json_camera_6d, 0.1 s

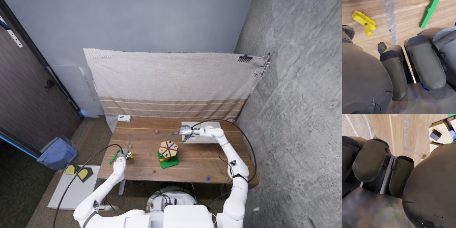R 73 205 1216, -34 57 75, 77 63 -13, 92, tips -25 -114 238, -28 -220 238, 4 -138 136, 28 -137 128, 36 -151 114. L -395 392 1289, -3 65 76, -55 -64 53, 40, tips -58 144 222, -55 193 223, -24 140 124, -1 144 121, 16 150 113. Camera 1317, 1 -67 -74
{"right": {"position": [0.073, 0.205, 1.216], "rotation": [0.541, -0.529, 0.654, 0.769, 0.626, -0.130], "gripper": 0.092, "thumb": [-0.025, -0.114, 0.238], "index": [-0.028, -0.220, 0.238], "middle": [0.004, -0.138, 0.136], "ring": [0.028, -0.137, 0.128], "little": [0.036, -0.151, 0.114]}, "left": {"position": [-0.395, 0.392, 1.289], "rotation": [-0.833, 0.404, -0.378, -0.552, -0.643, 0.531], "gripper": 0.040, "thumb": [-0.058, 0.144, 0.222], "index": [-0.055, 0.193, 0.223], "middle": [-0.024, 0.140, 0.124], "ring": [-0.001, 0.144, 0.121], "little": [0.016, 0.150, 0.113]}}

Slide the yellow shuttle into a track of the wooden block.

{"right": {"position": [0.073, 0.205, 1.216], "rotation": [0.541, -0.529, 0.654, 0.769, 0.626, -0.130], "gripper": 0.094, "thumb": [-0.025, -0.115, 0.238], "index": [-0.028, -0.220, 0.239], "middle": [0.004, -0.138, 0.136], "ring": [0.028, -0.137, 0.128], "little": [0.036, -0.151, 0.114]}, "left": {"position": [-0.395, 0.386, 1.317], "rotation": [-0.833, 0.407, -0.375, -0.553, -0.637, 0.537], "gripper": 0.029, "thumb": [-0.054, 0.150, 0.220], "index": [-0.052, 0.185, 0.222], "middle": [-0.024, 0.140, 0.124], "ring": [-0.001, 0.144, 0.121], "little": [0.016, 0.150, 0.113]}}
